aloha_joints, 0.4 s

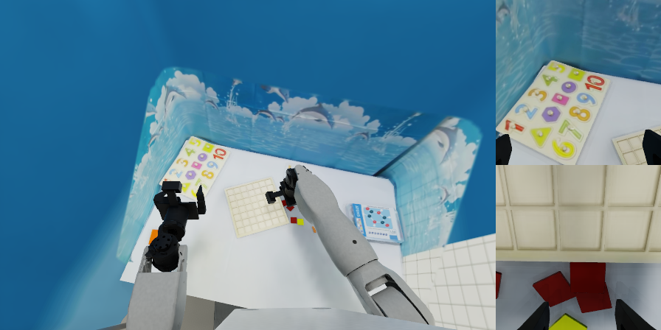R joints -9 -9 24 74 77 -6 80, 497 -112 33, -3 -1 -100, 96 26 -3, 45. L joints -32 4 3 -125 4 27 1, 438 249 294, 92 0 -39, 0 -100 -1, 89. Torso joints -112. Base. Head 0 60. Camera 162 59 913, 50 0 -87, -2 -100 -1
[-0.554, 0.065, 0.051, -2.184, 0.067, 0.466, 0.011, 0.99, -0.162, -0.153, 0.426, 1.287, 1.350, -0.097, 1.403, 0.50, -0.112, 0.000, 0.000, 0.000, 0.000, 1.041]

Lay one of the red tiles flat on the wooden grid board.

[-0.554, 0.065, 0.051, -2.184, 0.067, 0.466, 0.011, 0.99, -0.244, -0.151, 0.379, 1.158, 1.333, -0.094, 1.360, 0.51, -0.112, 0.000, 0.000, 0.000, 0.000, 1.041]
